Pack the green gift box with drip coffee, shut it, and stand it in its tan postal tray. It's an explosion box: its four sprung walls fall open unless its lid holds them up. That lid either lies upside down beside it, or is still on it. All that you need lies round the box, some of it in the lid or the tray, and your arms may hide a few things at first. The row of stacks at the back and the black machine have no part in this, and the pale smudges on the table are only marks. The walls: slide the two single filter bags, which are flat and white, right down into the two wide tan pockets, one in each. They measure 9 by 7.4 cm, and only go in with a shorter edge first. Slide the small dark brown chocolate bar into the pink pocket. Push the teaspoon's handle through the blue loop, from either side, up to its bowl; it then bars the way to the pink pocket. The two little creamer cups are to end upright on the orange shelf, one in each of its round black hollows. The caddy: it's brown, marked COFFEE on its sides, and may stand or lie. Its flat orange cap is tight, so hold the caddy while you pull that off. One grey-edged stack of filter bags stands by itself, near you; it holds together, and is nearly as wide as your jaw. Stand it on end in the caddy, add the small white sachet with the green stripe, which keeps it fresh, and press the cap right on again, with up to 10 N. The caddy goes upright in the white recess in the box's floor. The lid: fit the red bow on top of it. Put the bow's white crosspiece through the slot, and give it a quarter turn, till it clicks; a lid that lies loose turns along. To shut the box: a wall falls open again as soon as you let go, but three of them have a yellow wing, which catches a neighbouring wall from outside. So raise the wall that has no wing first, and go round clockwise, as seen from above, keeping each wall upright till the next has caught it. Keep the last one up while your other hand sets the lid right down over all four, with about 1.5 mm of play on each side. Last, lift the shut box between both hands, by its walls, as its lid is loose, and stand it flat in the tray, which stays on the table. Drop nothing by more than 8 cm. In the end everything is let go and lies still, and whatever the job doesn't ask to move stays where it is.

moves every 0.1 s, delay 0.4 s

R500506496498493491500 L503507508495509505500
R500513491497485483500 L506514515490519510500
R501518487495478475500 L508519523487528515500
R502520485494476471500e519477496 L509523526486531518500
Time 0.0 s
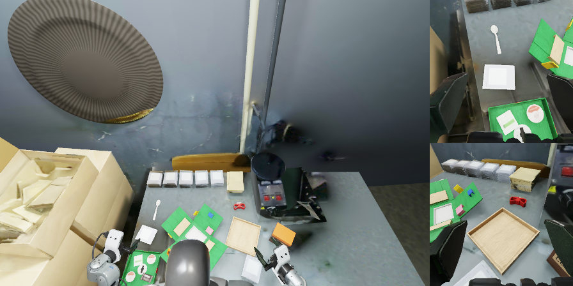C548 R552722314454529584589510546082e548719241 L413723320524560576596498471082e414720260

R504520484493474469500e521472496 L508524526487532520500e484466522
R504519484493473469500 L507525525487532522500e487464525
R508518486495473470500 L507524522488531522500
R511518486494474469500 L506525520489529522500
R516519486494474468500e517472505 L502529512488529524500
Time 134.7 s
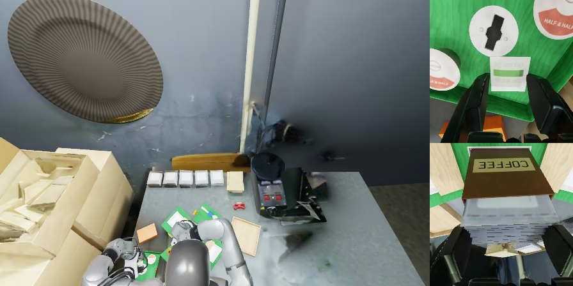C548 R478738333522591534421496562067e505673312 L414766305501600498403500477037e408688278

L500502498
L500502498
L500502498
R500500501501500500516 L500502498
R500500501501500500516 L500502498
R500500501500500500513 L500502498
R502502498 L500502498
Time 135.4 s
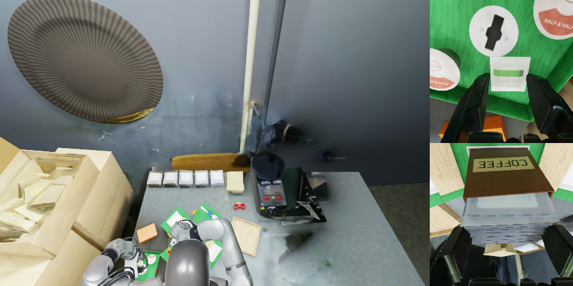C548 R478738333522591535421495561067e505673312 L414766305501600498403500477037e408688278

R502502497 L500502498
R503502497 L500502498
R503502498 L500502498
R503503497 L500488498
R503503497 L500474498
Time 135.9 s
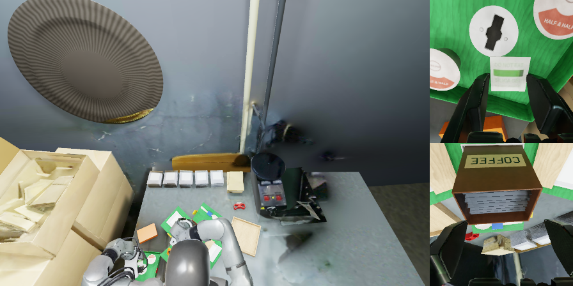C548 R477737334520591537421493561081e505672311 L414766305501600498403500477037e408687277

R504490497498501500500 L507469501499499499490
R504477496 L515473504498498498490
R507482495493504507500 L521474507498497498490
R509495493488507514500 L525471509498496497490
R511501493485509521500 L535462515499494496490
R510500492484509523500 L544455520500492496490
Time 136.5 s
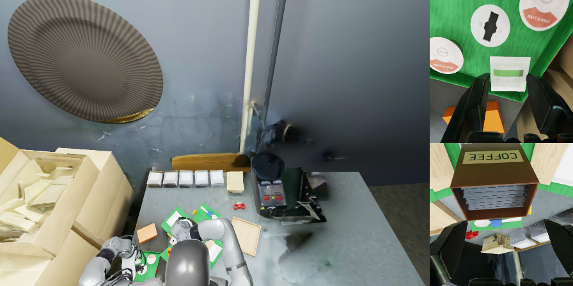C548 R477731336518591538422489562081e510671312 L414756306498600497403497475037e408684275

R509497491484509526500 L554453525503490496490
R507495490483508527500 L557455525504489496490
R507493490482509530500 L559461527505488496490
R506491490482509533500 L560465528506487496490
R506490491482509535500 L560472529507485497490
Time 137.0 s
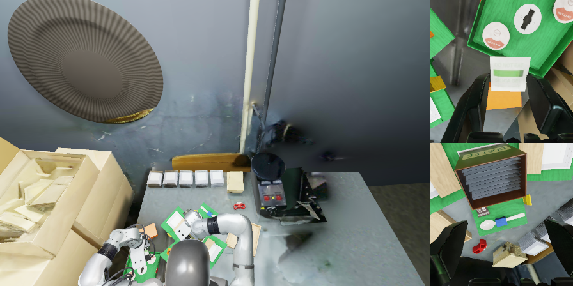C548 R482728337493597523438477575081e526671313 L428740313501600498406500466037e409682279

R504489490482509537500e545529478 L560477529507483498490
R503489491481509539500e539530475 L559487527504480498490
R503488494482511540500 L556494526501477499490
R503489496485510538500 L546503521497475500490
R503492496486510537500 L538509517494475501490
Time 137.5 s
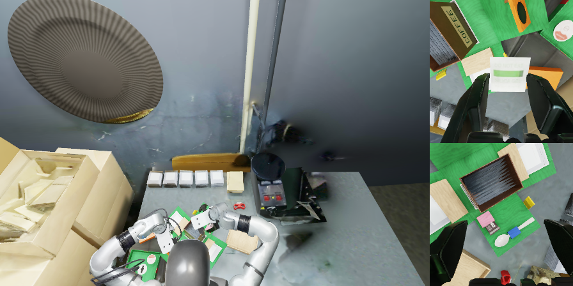C548 R490726336450586508469474591081e549679307 L456727325504600507413507452037e417681293

R502495497487509533500 L524514511494479501490
R502497498489508529500 L517515508495485501490
R501502499492506522500 L507509506498491500490e513496505
R499508499494503517500 L504502504500496500490e507490501
R498504499496501510500 L501497502
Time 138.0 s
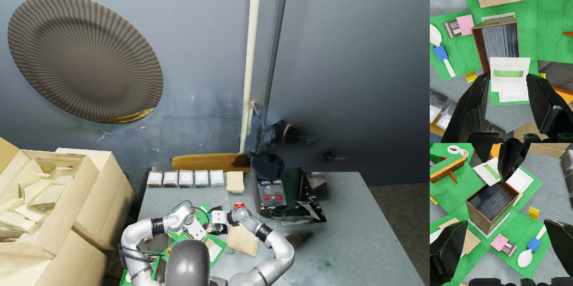C548 R495727336415552506499488599081e560690297 L478730331502600502431502428037e434681309

R498500497497500506500 L502497501
R498497495498500504500e501506496 L502496502
R497497495498500504500e501506496 L503495503
R496496495498499503500 L503495503
R496496495498498503500 L503495502
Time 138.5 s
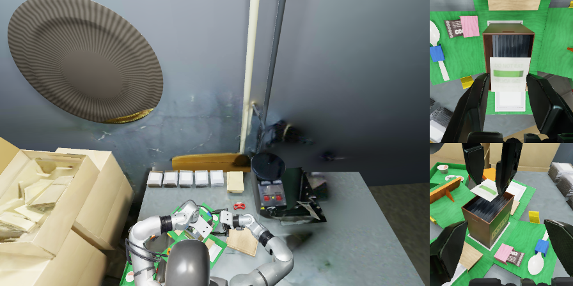C548 R496731337407536509507494600081e561697294 L479734332500600498437499422037e439681311

R496497494498498503500 L503495502
R496496495499498503500 L503495502
R496496495499498503500 L503495502
R496496495499498503500 L503495502
R496496495498498503500 L503495502
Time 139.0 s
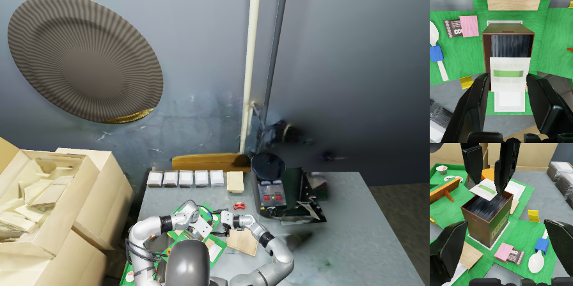C548 R496731337407536510509495599081e561698294 L479734332500600498437499422037e439680311

R496496495498498503500 L503495502
R496496495498499503500 L503495502
R496497496499499503500 L502497502
R496496495499499504500 L501498501
R496496495499499504500 L501498501
R496497495498499503500 L501498501
R497497495498498503500
R497498495498498503500
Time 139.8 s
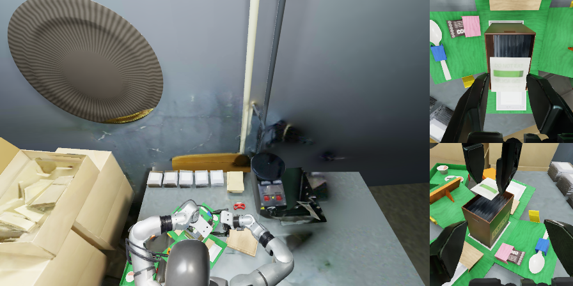C548 R496731337407536510508494600081e561698294 L479733332501600499437500422037e439680311

R497497495498498503500
R496496495498499503500
R496496495498499503500
R496496495498499503500
R497496495499499503500
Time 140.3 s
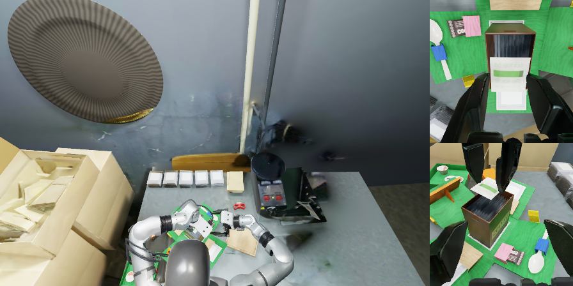C548 R496731337407535510508495600081e561698294 L479733332501600500437500422037e439680311

R497496495499499503500
R497496495499498503500 L498508500499499501490
R497497495498498503500 L496516500499497501490
R497497496498499503500 L496523500499497502490
R496497496498499503500 L496524500
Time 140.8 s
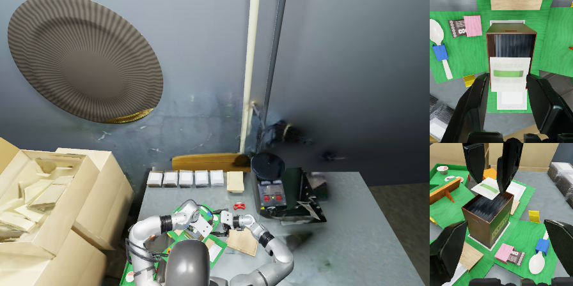C548 R496731337407535510508494600081e561698294 L479732332501600500437500423037e439680311

R496497495498499503500 L496517501
R496496495498499503500 L496509501
R496496495499498503500 L497505501
R496496495499498503500 L497504500
R497496495499498503500 L497504500
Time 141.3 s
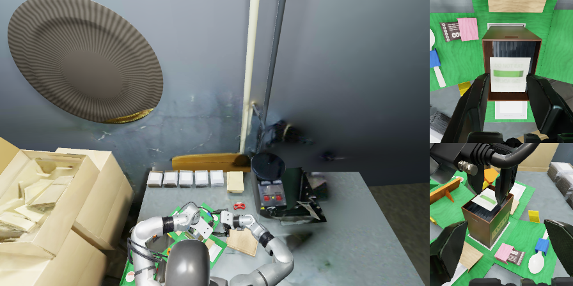C548 R496731337407536510508495600081e561698294 L479739332500600498438499422037e440683311

R496496495498499503500 L497504500500500501514
R496496495498499503500 L497504500500500501509
R497497495498499503500 L497503500500500501507
R497496496499499503500 L497503499
R497496496499499503500 L497503499
R497496496499499503500 L497503500
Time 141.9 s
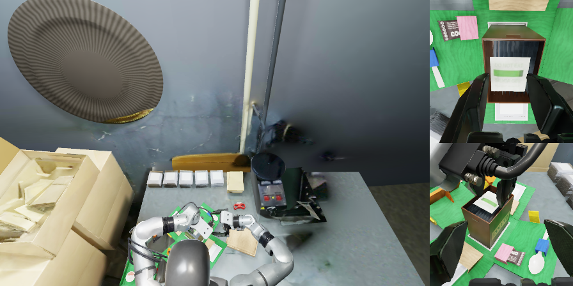C548 R496731337407536510508495600081e561698294 L479739332500600499438499421046e440683312

R497496495498498503500 L497503500
R497497495498498503500 L496503500
R498497496498499503500 L496491500
R497497497499500503500 L497478500
R497497497499500503500 L498481499
